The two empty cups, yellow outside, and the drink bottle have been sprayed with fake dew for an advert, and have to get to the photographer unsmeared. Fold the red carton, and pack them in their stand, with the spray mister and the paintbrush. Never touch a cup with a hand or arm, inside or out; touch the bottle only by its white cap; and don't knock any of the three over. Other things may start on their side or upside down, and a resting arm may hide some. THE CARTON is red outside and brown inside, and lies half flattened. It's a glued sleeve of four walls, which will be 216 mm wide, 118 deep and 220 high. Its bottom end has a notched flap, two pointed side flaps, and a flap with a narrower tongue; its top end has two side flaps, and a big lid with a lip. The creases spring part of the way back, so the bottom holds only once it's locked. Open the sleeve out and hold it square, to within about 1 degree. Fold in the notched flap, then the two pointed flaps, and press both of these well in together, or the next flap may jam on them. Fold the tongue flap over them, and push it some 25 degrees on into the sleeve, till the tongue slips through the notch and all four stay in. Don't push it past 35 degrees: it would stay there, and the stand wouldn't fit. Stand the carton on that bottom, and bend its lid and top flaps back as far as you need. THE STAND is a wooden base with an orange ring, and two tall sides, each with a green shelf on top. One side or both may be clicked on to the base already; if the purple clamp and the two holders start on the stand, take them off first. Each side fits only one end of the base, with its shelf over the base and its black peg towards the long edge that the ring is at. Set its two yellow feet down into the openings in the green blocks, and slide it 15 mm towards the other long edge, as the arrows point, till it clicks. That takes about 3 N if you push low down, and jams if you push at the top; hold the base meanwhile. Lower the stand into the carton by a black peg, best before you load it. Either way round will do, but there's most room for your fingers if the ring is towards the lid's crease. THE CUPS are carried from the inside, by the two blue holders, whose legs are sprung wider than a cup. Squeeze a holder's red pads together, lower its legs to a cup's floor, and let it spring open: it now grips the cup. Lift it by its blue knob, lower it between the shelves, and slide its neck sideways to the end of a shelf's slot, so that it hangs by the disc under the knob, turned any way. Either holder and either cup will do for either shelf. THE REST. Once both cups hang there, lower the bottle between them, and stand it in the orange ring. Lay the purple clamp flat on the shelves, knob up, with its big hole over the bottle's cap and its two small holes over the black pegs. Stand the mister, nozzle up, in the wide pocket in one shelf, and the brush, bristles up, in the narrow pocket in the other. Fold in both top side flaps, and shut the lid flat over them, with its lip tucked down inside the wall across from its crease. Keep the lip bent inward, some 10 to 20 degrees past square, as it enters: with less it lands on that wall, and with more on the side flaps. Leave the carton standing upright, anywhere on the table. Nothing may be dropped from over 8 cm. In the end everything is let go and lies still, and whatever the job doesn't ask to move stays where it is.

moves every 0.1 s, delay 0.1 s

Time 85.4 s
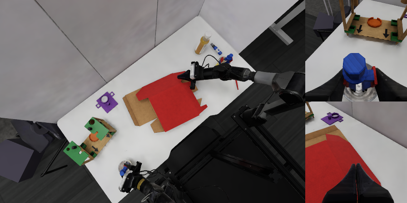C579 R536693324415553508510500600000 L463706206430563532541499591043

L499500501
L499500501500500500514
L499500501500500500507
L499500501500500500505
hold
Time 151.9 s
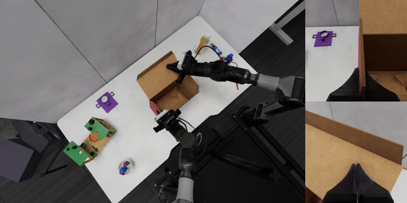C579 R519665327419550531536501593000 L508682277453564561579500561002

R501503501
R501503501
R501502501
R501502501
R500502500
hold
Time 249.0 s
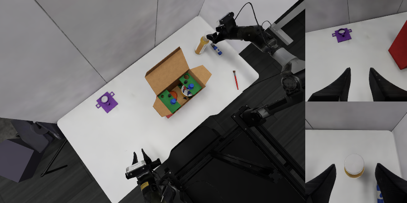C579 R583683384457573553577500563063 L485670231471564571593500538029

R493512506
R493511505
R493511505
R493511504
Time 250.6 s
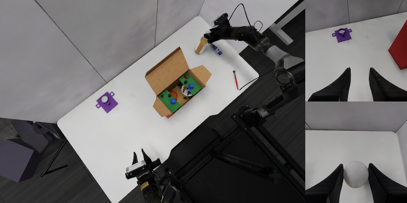C579 R579689387456573552577500564038 L485670231471564571593500538029

R500501500500500500463
R501501500500500500463
hold
hold
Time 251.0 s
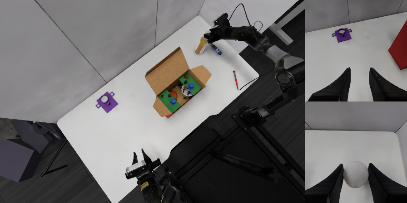C579 R579689387456573552576500565038 L485670231471564571593500538029

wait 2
R500496500 L503498504500503500500
R500491499 L506496509501506501500
R496477498500499501490 L514492519504512501500
R493463497 L520486528506517502500
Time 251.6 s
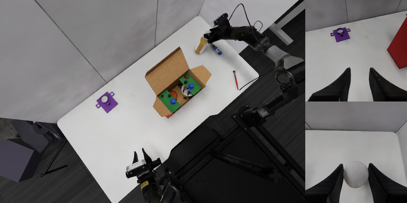C579 R579689387456574552576500565038 L486670232473564572594500535029

R493464498 L516486523506514502500
R490455497503498502490 L515485522506513502500
R487448495504496503490 L517485522506514502500
R484440493504496503490 L521484525507516502500
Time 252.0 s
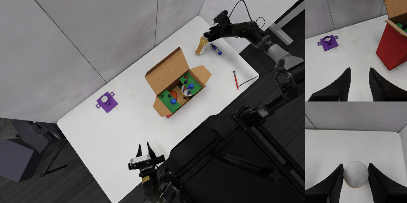C579 R577683386456576548575502567038 L492668239485560578598498520029

R482438488504496504490 L522483524507516502500
R482439484504497504490 L522483523507515502500
R482440482504497503490 L522483522507514502500
R488451486504498503490 L516487515506510502500
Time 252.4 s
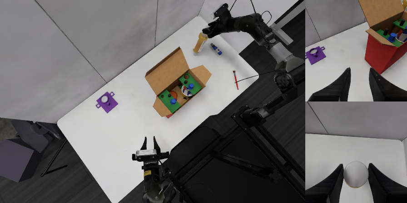C579 R570671382452575545571503571038 L499664246498556583600498503029

R490451485505498503490 L512489511505508502500
R489450482505498503490 L510490509504506502500
R487444479505498504490 L510490509504506501500
R491451483506499504490 L508491507504505501500
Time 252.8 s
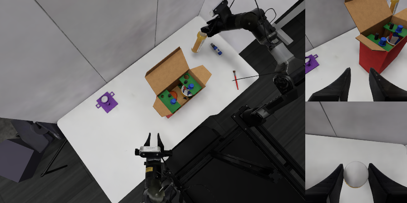C579 R565662378450575543568503573038 L503663250504553585600499495029

R493450482507500505490 L505492505503503501500
R494447481508500505490 L503493503502502501500
R493441478508500506490 L502494502
R497449483508500506490 L502494502
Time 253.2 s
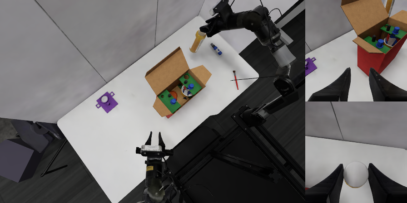C579 R561653372448574544566503575038 L504662251506551586600500493029

R498448482508501507490 L502494502
R499446481509501507490 L502495502
R499440478510500507490 L501497501
R501448482509500507490
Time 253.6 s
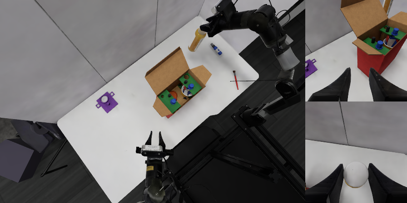C579 R558645367446571545566502575038 L504661251506551586600500492029

R503447481510501508490
R504445479510501509490
R503440475511501509490
R505448481509501508490
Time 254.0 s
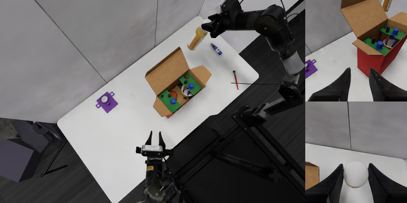C579 R556635362442566548565500576038 L504661251506550586600501492029

R506448479509500509490
R507447476509500510490
R507443472510500511490
R507450478509500510490
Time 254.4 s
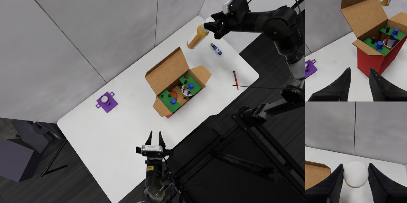C579 R555624354438560551563499578038 L504660251506550586600500492029

R508450475509500510490
R508451471509499511490
R507450468509499511490
R506451463508497512490
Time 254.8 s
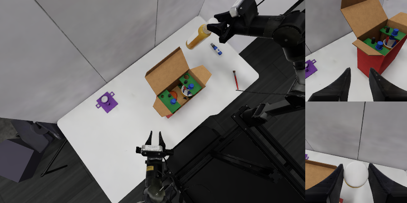C579 R554615346434554552561498579038 L504660251507550586600500492029

R503455461506496511490
R505462470505497510490
R501471468504496508490
R498478465503495507490
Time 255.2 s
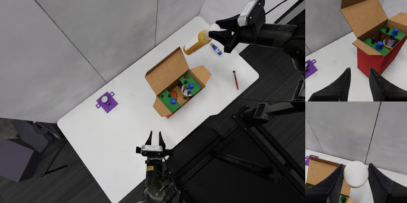C579 R551609335428549549556499583038 L504660251507550586600500492029

R500480472503496506490
R496487473501495505490
R493493472501495503490
R492496472500495503490
